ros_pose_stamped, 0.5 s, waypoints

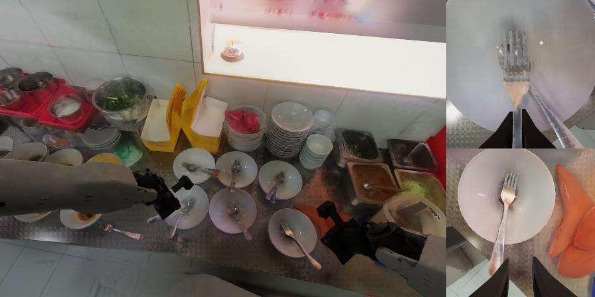R 398 -146 169, 20 28 -94, 82 -58 1, 21. L 340 339 97, 15 -10 -98, -50 -86 1, 8. Base. Head 21 53. Camera 132 78 834, 56 21 -80, 36 -93 1
right_pose: {position: {x: 0.3979, y: -0.1457, z: 0.1694}, orientation: {x: -0.874, y: -0.455, z: -0.156, w: 0.076}}
right_gripper: {position: 0.0214}
left_pose: {position: {x: 0.3399, y: 0.3387, z: 0.0968}, orientation: {x: 0.962, y: -0.259, z: 0.085, w: 0.028}}
left_gripper: {position: 0.0082}
base: {forward: 0.0000, left: 0.0000, turn_left: 0.000}
head: {pan: 0.361, tilt: 0.932}

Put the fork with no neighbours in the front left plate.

right_pose: {position: {x: 0.3980, y: -0.1456, z: 0.1694}, orientation: {x: -0.874, y: -0.455, z: -0.155, w: 0.076}}
right_gripper: {position: 0.0226}
left_pose: {position: {x: 0.3412, y: 0.3367, z: 0.0877}, orientation: {x: 0.963, y: -0.262, z: 0.064, w: 0.024}}
left_gripper: {position: 0.0000}
